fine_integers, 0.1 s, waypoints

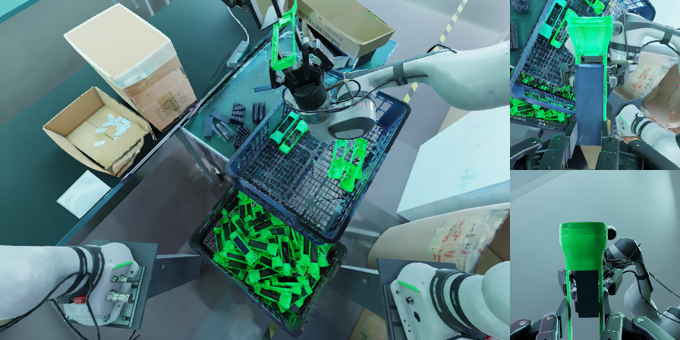R 438 -34 471, 0 47 88, 0 88 -47, 40. L 413 -2 532, -23 -46 -86, -1 -88 47, 30. Camera 74 -10 731, 37 6 -93, 6 -100 -4
43819,-3365,47141,-4876,12,-15,4019,41265,-171,53201,26344,-940,-3072,3003

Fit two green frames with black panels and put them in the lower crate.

43759,-3417,47072,-4888,-7,10,10,41166,-986,51688,26383,-968,-3026,28
